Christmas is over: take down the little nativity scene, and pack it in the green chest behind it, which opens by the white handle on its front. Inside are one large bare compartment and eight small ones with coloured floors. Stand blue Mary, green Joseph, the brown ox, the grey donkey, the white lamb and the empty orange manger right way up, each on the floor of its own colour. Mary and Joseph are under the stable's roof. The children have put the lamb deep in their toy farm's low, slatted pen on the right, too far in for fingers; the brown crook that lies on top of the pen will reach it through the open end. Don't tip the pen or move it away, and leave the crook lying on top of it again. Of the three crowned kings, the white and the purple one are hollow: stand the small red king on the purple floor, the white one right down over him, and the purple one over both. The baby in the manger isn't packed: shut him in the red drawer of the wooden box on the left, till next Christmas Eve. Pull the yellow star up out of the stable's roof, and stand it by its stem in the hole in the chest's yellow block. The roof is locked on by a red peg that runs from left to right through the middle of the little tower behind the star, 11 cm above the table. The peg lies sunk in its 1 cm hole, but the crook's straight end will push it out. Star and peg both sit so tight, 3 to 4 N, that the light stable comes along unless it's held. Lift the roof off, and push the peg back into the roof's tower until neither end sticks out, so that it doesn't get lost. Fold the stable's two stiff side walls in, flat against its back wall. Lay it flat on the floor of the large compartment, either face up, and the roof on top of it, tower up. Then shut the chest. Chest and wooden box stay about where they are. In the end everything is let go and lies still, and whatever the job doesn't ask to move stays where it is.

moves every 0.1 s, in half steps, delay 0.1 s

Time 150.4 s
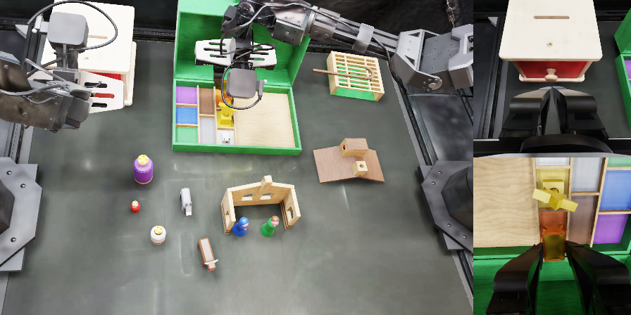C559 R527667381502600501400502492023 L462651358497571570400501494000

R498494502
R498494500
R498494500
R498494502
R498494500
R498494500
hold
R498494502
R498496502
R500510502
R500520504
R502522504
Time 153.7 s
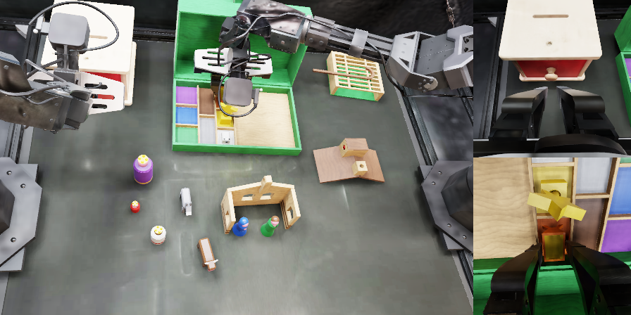C559 R527673381502600501400502493029 L462651357497571570400499497020

R498474500 L535494467492528525510
R498462500 L537494465490532525500
R496450502 L538494463490532525500
R492452503 L538494463490532525500
R492458503503500506500 L540494463490532525500
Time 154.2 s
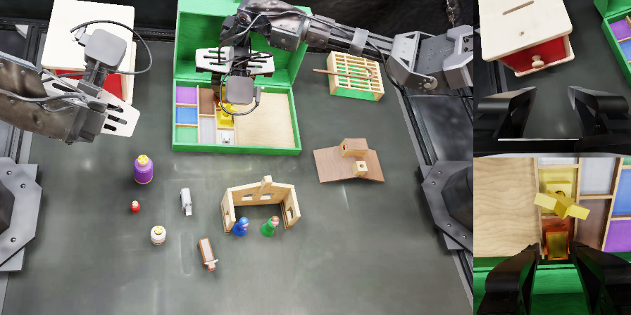C559 R528672381504600500400504493032 L468651349497576565405478521040

R493444491503500506500 L540494463490532523500
R494424481503500506500 L540494463490532523500
R497408470503502506500 L540494463490532521500
R496400459503504506500 L540494463488534521500
R516416453501516510500 L538494463488534521500
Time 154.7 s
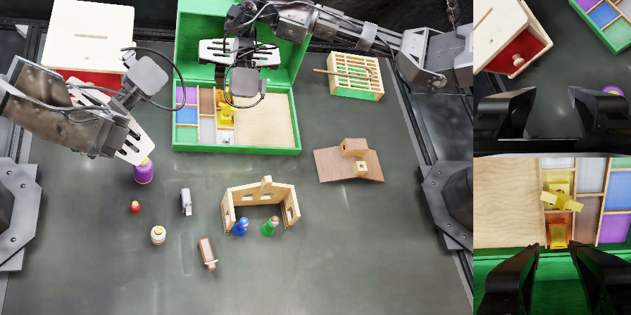C559 R529664379504600500400504495032 L475650341497580560421462548040

R536434453501528512500 L540496463488534519500
R552452457501536514500 L540496463488534519500
R558464457499540514500 L540496463488534519500
R560470455497540514500 L538496463490534519500
R561470453497540514500 L540494463490536517500
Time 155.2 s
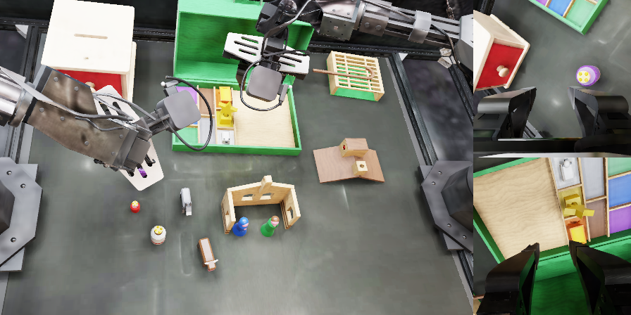C559 R539655371498600500402498519032 L482651334497584554446454570040

R559474453495540514500 L540496462488536517500
R559476453495538514500 L540498462486536517500
R558478455495540512500 L540498463489536515500
R560480455493540511500 L540498463489536515500
R560482455493540511500 L540498462489536515500
